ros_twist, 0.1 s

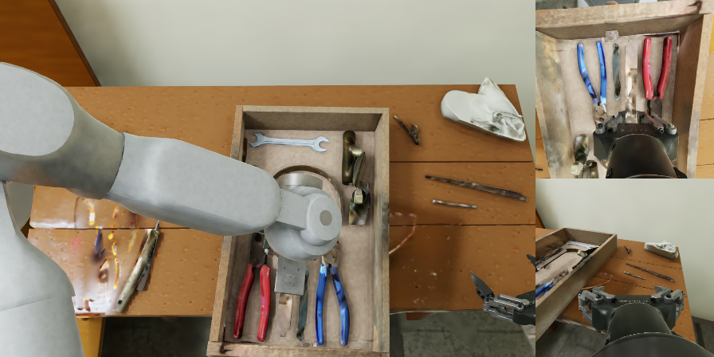R 307 -336 119, 79 23 -57, 28 -96 0, 102. L 343 12 54, 11 -2 -99, 12 99 0, 23. Camera 111 55 943, 40 0 -92, -1 -100 0

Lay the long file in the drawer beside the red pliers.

right_twist: {linear: {x: 0.000, y: 0.000, z: 0.000}, angular: {x: 0.00, y: 0.00, z: 0.00}}
right_gripper: {position: 0.102}
left_twist: {linear: {x: -0.007, y: 0.003, z: -0.077}, angular: {x: 0.00, y: 0.00, z: 0.00}}
left_gripper: {position: 0.000}
